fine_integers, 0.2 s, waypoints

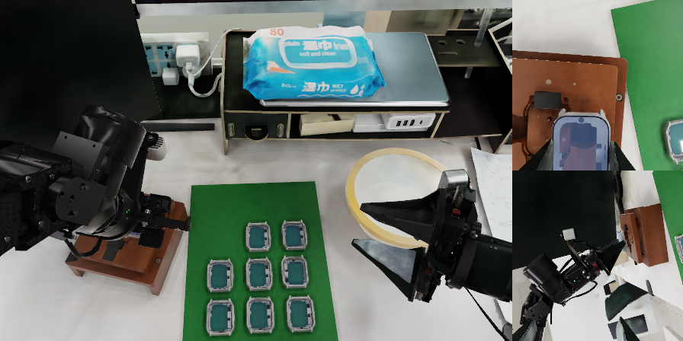R 298 -113 184, 45 89 -11, -24 0 -97, 50. L 370 161 96, 40 -8 -91, -24 -97 -2, 36. Camera 72 19 604, 59 -3 -80, -5 -100 0
29794,-11265,18373,-15837,5626,-1922,5049,36980,16052,9642,30208,-3768,6424,3646

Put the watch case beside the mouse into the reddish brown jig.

29926,-10808,18467,-15865,5458,-1859,5056,37419,16660,9638,30074,-4177,6549,2564
